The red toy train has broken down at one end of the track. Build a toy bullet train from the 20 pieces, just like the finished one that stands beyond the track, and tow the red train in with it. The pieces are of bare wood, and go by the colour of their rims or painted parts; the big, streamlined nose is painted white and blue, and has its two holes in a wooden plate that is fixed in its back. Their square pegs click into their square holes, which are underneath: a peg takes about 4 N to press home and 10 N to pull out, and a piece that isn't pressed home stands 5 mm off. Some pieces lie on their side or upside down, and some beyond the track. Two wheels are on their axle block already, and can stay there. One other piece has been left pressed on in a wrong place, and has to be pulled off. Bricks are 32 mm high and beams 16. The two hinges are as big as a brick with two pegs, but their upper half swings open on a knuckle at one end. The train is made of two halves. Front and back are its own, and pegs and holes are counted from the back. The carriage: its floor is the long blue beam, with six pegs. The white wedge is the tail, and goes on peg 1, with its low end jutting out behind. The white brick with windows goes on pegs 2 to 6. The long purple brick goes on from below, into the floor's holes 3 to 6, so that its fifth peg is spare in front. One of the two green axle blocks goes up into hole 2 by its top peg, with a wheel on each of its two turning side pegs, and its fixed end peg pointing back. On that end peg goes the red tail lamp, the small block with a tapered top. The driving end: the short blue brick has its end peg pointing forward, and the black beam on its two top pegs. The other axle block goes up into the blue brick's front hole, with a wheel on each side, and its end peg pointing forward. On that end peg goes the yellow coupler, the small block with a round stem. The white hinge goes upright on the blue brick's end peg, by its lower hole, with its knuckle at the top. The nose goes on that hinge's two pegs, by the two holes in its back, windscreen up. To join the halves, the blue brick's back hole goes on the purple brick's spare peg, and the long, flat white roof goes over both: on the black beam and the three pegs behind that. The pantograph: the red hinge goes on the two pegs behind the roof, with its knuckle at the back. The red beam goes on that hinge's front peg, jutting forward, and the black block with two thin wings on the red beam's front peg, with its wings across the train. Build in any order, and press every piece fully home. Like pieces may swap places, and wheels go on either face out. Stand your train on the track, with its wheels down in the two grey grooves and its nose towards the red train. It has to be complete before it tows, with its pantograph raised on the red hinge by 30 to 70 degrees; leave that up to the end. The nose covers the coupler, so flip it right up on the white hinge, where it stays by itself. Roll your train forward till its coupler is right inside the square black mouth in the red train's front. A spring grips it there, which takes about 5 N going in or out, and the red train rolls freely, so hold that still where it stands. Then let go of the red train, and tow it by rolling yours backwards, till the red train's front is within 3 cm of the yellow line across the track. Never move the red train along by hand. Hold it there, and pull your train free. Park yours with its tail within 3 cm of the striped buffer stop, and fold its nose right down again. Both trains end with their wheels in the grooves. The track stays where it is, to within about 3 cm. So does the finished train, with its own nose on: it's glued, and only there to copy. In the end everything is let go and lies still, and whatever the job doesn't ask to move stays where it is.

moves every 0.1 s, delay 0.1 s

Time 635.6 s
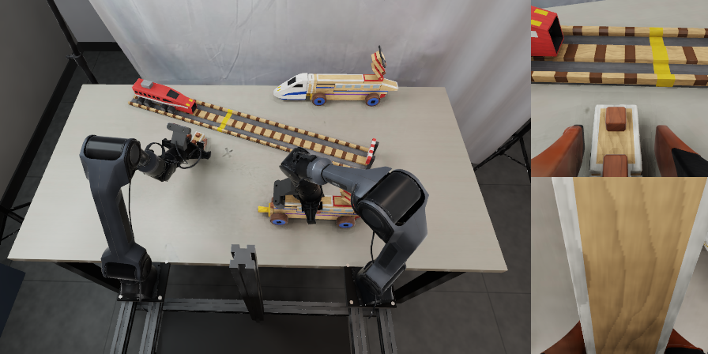C559 R529707348531595498506500600031 L438716416529551581594500466051

R506502502500497498490 L500503511
R506502502500497498490 L499503510
R506502502500497498490 L498502508
R506502502500497498490 L498501506
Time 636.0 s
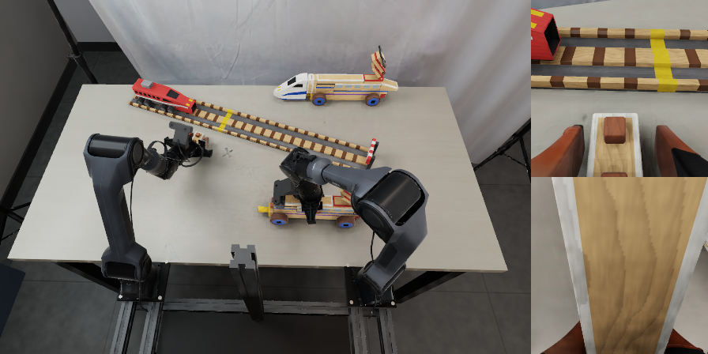C559 R529707348531595498506500600031 L439717419529551581594500466051

R506502502500497497490 L498500504499498500466
R506502502500497498490 L498499504499498500466
R506502502500497498490 L497499504499498500480
R506502502500497498490 L497499503500498501487
